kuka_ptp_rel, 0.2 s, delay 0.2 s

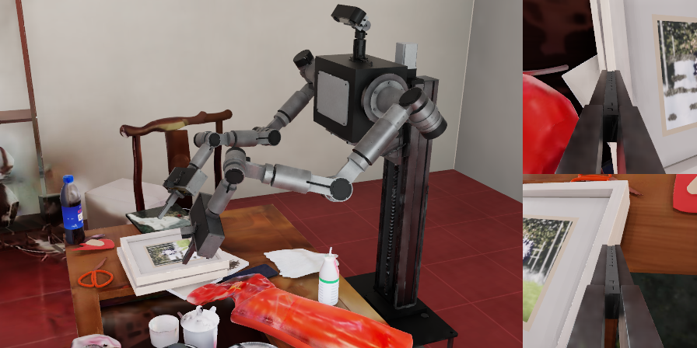R joints 145 -108 -93 -41 7 49 0, 665 -14 111, 68 38 -63, 29 -93 -24, 0. L joints -138 -84 111 -60 -34 78 -14, 656 293 108, 35 -35 -87, -10 -94 33, 0. Camera 944 1676 864, -32 -88 -34, -94 34 0

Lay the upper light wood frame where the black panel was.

R: PTP_REL {A1 -0.15, A2 0.17, A3 -0.12, A4 2.81, A5 0.72, A6 -2.95, A7 -0.75}
L: PTP_REL {A1 0.76, A2 -0.28, A3 0.03, A4 1.27, A5 0.24, A6 -1.86, A7 0.72}
